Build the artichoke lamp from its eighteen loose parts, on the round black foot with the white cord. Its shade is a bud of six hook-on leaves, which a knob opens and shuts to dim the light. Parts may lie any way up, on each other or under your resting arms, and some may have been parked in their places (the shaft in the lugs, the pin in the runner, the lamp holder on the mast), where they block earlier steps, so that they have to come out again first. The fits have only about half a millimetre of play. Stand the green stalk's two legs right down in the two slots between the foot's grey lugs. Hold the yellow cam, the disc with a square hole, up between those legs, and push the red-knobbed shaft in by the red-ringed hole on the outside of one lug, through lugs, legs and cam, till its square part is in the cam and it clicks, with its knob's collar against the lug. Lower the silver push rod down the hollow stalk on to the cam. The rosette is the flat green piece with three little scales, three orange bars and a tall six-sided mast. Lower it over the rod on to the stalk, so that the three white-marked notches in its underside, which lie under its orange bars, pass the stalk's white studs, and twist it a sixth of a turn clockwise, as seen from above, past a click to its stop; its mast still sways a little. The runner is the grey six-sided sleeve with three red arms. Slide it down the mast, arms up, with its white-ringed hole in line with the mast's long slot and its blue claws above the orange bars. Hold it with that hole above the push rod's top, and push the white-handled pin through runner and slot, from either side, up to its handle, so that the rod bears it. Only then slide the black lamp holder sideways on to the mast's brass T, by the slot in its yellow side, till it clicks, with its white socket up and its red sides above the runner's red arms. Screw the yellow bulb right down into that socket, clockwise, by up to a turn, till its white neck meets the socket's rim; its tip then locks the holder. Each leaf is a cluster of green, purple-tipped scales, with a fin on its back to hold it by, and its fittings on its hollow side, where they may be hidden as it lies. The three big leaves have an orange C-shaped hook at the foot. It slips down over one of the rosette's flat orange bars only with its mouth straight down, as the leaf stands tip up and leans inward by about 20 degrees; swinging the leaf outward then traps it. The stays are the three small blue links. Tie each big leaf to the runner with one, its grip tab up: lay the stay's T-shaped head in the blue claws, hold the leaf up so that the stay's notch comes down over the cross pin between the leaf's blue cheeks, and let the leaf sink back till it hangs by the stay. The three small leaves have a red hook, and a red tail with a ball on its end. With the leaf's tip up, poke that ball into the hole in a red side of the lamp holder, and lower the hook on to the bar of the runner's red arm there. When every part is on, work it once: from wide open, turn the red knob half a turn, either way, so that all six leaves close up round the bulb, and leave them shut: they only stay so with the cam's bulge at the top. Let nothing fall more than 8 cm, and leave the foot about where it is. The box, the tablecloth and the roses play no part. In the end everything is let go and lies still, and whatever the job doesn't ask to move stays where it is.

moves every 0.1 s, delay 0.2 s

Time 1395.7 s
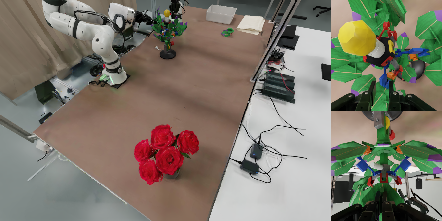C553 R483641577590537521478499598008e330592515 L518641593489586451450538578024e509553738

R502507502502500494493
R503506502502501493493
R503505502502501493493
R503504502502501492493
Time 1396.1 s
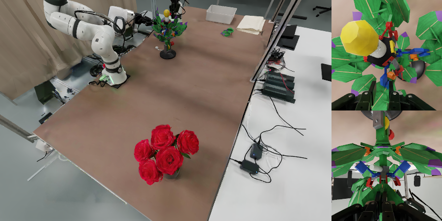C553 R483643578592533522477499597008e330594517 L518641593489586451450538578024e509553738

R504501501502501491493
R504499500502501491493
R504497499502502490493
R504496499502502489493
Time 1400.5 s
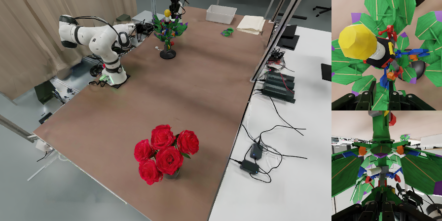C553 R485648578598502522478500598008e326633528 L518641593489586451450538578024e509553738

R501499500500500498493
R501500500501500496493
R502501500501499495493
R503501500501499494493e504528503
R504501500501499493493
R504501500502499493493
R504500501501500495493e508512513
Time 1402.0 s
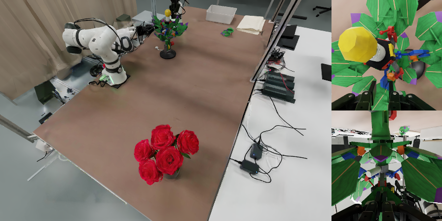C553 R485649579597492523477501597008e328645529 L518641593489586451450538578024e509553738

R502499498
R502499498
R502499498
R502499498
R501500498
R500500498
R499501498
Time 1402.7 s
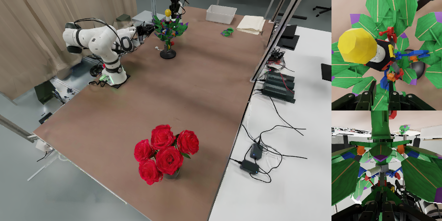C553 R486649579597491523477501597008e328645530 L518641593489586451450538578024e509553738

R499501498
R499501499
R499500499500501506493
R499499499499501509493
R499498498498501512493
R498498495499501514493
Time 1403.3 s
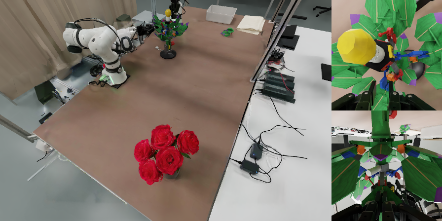C553 R487648580597493523477502597008e329640532 L518641593489586451450538578024e509553738

R496499493499500515493
R495501492499500516493
R495502493499500517493e506418495
R495504494499500517493
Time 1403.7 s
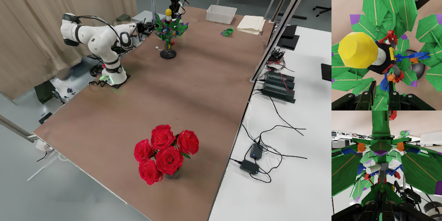C553 R487646580597501522478502597008e329627534 L518641593489586451450538578024e509553738

R495505494498500516493
R494506494497499516493
R494507494496499516493
R494507494495499516493
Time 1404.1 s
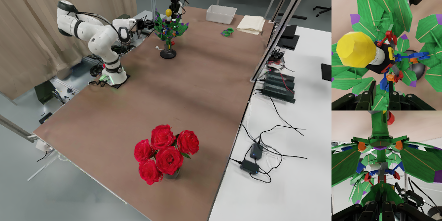C553 R487644580597512522478499597008e331609533 L518641593489586451450538578024e509553738

R493508495495499516493
R493509496495499516493
R492510497496499516493
R492511498496498516493
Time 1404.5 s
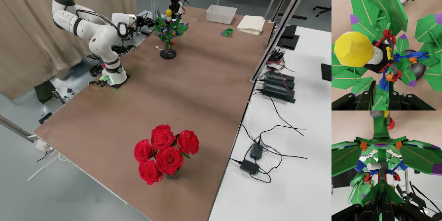C553 R487642579595523521478499598008e333597529 L518641593489586451450538578024e509553738

R492511499495498516493
R492512499495498516493
R492513500495498516493
R492513501495497516493
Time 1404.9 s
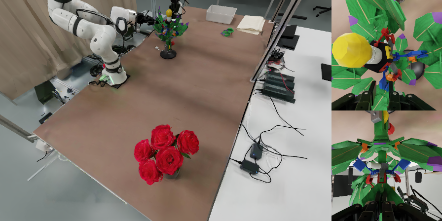C553 R487640578592534520479498598008e334590522 L518641593489586451450538578024e509553738

R492513503495497516493
R491513505495497516493
R491513507495497516493e515469475
R490512509495497516493e517467476
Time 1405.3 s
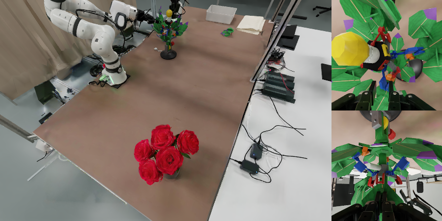C553 R487639576588544519480498598008e335586516 L518641593489586451450538578024e509553738

R490514509497497514493
R490516508499497511493
R490518509499497508493
R490518509498498506493
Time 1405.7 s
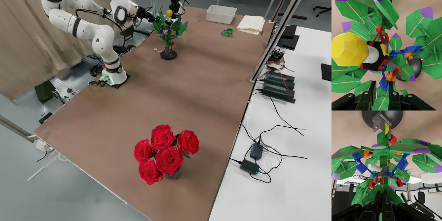C553 R487638576583552519479499598008e336581512 L518641593489586451450538578024e509553738

R491517509498498505493
R491516509498498505493
R491516509498498505493
R491516509498498505493
R491516509498498505493
R491516509499498505493
R491515508499498505493
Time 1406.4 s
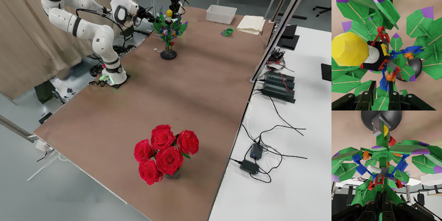C553 R487639576583553519478499598008e337580511 L518641593489586451450538578024e509553738

R492513508500498505493
R492511507500498504492
R493509507500499504492e503496497
R493507507500499503493
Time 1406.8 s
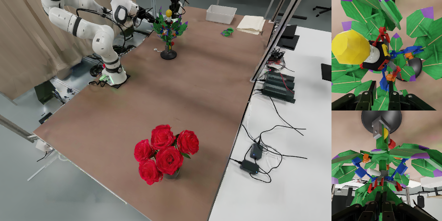C553 R487641577582554519478499598008e338579511 L518641593489586451450538578024e509553738

R493506507500499503493
R494506507
R494506507
R494505506
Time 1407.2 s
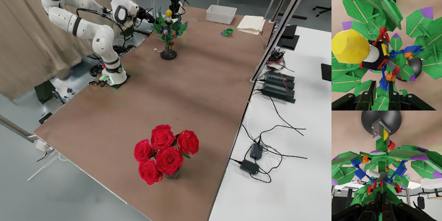C553 R486641577581555518478499598008e338578511 L518641593489586451450538578024e509553738

R494505506
R494505506
R494505506
R494505506
R495504505
R496504503
R497504501
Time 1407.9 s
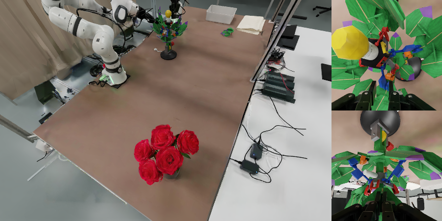C553 R486642578581556519478499597008e339578511 L518641593489586451450538578024e509553738

R497503500
R498502500
R498502499
R498501499
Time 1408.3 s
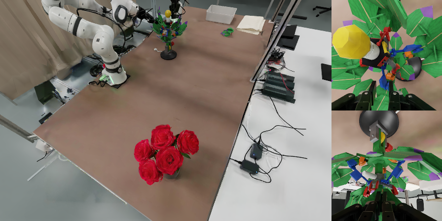C553 R485642579580557519477499597008e339578511 L518641593489586451450538578024e509553738

R498501499
R498501499
R498501499
R498501499
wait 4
R500500498
R500500498
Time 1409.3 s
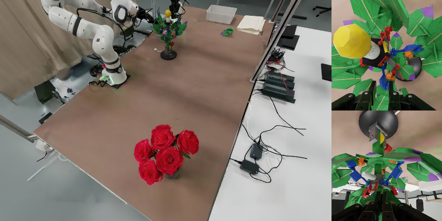C553 R485642579580557519477499597008e339578510 L518641593489586451450538578024e509553738

hold
hold
hold
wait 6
R501498499
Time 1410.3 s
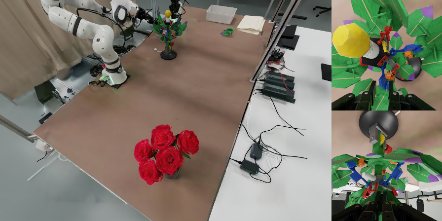C553 R485643579580557519477499597008e339578510 L518641593489586451450538578024e509553738

R501498500
R501498500
R501498500
R501498500
R501499500500500497493
R501500500501500495493
R502501499501500493493
R503501498502500492493
R505500498502501491493
R506500499503502491493
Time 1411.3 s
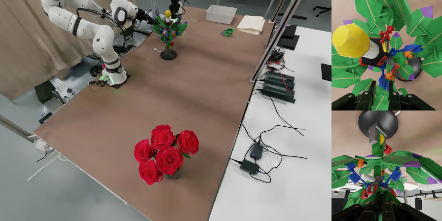C553 R484644579582553521475500597008e338579512 L518641593489586451450538578024e509553738

R506500499503502491493
R506499499503502491493
R505499498502502492493
R505499498502502491493
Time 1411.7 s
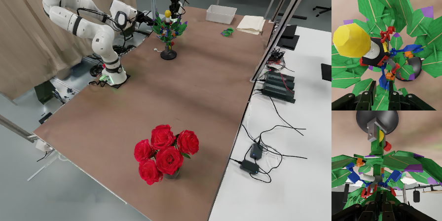C553 R484646579585547522475499597008e338581515 L518641593489586451450538578024e509553738

R505498498502502491493
R505498498502502491493
R505498498502502492493
R505498498502502492493
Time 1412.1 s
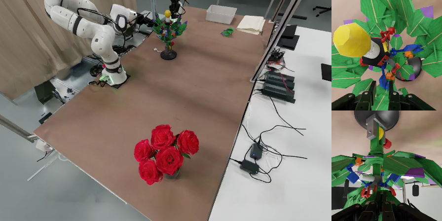C553 R484647579588541523475500597008e337584519 L518641593489586451450538578024e509553738

R505498498502502492493
R505498498503502492493
R505498498503502492493
R505498498503502492493
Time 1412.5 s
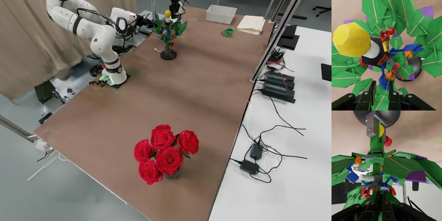C553 R485648579590536523475500597008e336588522 L518641593489586451450538578024e509553738

R505498499502502491493
R505498499502502491493
R506498499502501491493e494529517
R506498500502501491493e495528518
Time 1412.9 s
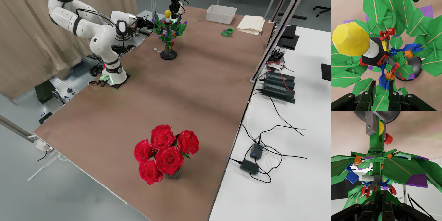C553 R485649579592531523476500597008e334593526 L518641593489586451450538578024e509553738

R506498501503501492493
R506498503502501492493
R506498506502501492493
R506498507503500492493
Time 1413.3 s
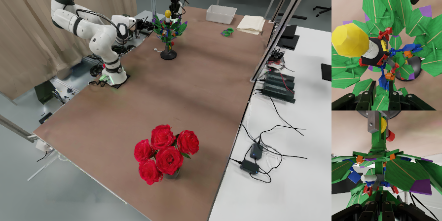C553 R485650577594525522477501597008e333599529 L518641593489586451450538578024e509553738

R505497507503500493493
R505497506502500495493
R504496507502500496493
R503496507502500497493
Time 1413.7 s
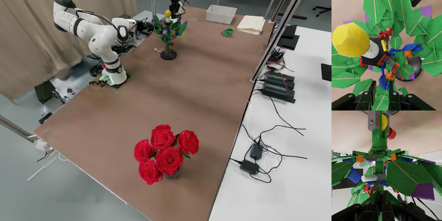C553 R486650577595520522477502597008e332604531 L518641593489586451450538578024e509553738

R503495508503500498493
R503495508503500498493
R503495508503500498493
R503495508503500498493
R503495507502500498493
R503495507502500498493
R503496506
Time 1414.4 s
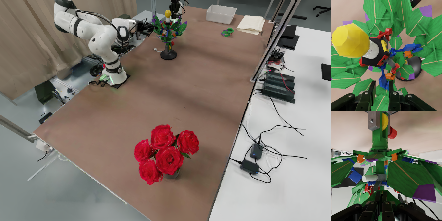C553 R486650577595520522477501597008e332605532 L518641593489586451450538578024e509553738

R504496505
R503496505
R503496505
R503496505
R503496505
R503496504
R503496504
R503496504
R503496504
R503496504
R503497504
R502498503
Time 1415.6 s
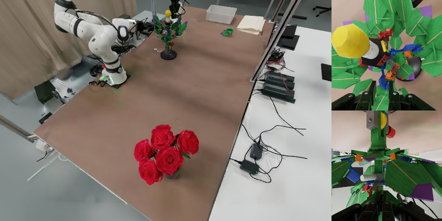C553 R486650578596519523477501597008e332606532 L518641593489586451450538578024e509553738

R502499502
hold
hold
hold
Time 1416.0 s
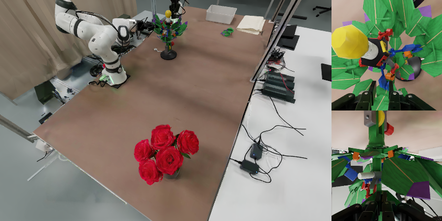C553 R486649579596517523477500597008e331607533 L518641593489586451450538578024e509553738

hold
hold
hold
hold
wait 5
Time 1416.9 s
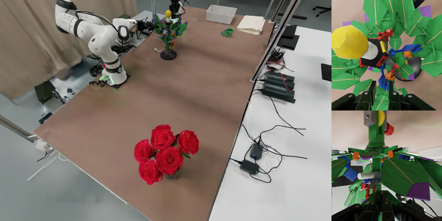C553 R487649579596518523477500597008e332607533 L518641593489586451450538578024e509553738

hold
R498499499
R497498499
R496497499
R495496499
R494494499
R493493499
R491491499
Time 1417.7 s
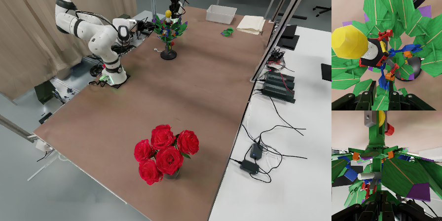C553 R487649579596518522477501597008e331608532 L518641593489586451450538578024e509553738

R489489499
R488488498
R487487497
R487487496
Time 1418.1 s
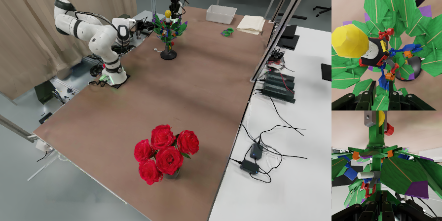C553 R485648579596518522477501597008e329609530 L518641593489586451450538578024e509553738

R488487496
R488487496
R488488496
R490490496
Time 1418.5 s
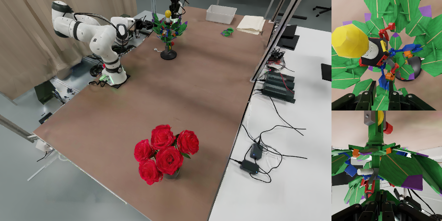C553 R483646580596518522477501597008e327611525 L518641593489586451450538578024e509553738

R492492496
R494493496
R496495495
R496497497
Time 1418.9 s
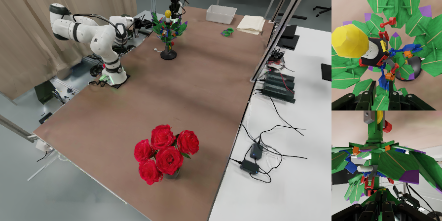C553 R482644579596517522477500597008e325613522 L518641593489586451450538578024e509553738

R497498497
R497498498
R497498498
R497498498
R497499498
R497499498
R496500498
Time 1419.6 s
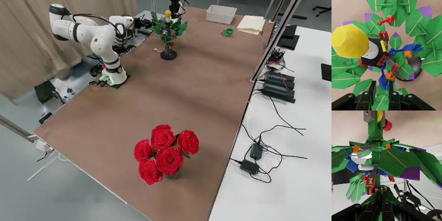C553 R482644579596517522477500597008e324613521 L518641593489586451450538578024e509553738

R497500498
R497500499
R497500499
R497500499
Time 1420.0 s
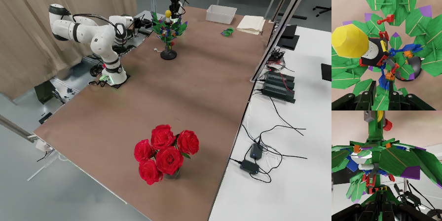C553 R481644579596517522477500597008e324613520 L518641593489586451450538578024e509553738

R497500499
R497500499
R497500499
R498500499
R498501499
R499502499
R500502499
